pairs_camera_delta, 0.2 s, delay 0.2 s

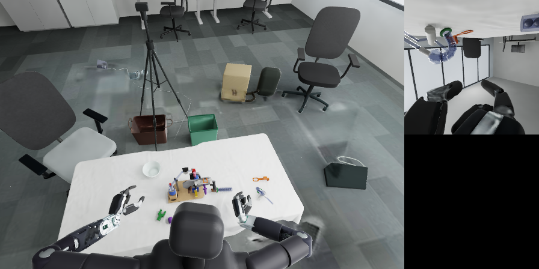R 242 343 1118, 54 -57 62, -84 -44 32, 29, tips 17 15 127, 21 74 147, 6 38 86, -11 34 83, -29 33 81. L -320 287 982, 54 -33 77, -58 -82 5, 54, tips -35 -2 127, -36 80 145, -11 34 84, 6 36 82, 22 39 80. Camera 1186, 0 -63 -78

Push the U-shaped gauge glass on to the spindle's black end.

R: position x=+68 y=+34 z=+32 rotation rx=-3.8 ry=+19.1 rz=+12.3 grip=+8 thumb thumb_x=+0 thumb_y=+0 thumb_z=+0 index index_x=+0 index_y=+0 index_z=+0 | L: position x=+0 y=+0 z=+0 rotation rx=-0.1 ry=+0.0 rz=-0.1 grip=+6 thumb thumb_x=+0 thumb_y=+0 thumb_z=+0 index index_x=+0 index_y=-1 index_z=+0
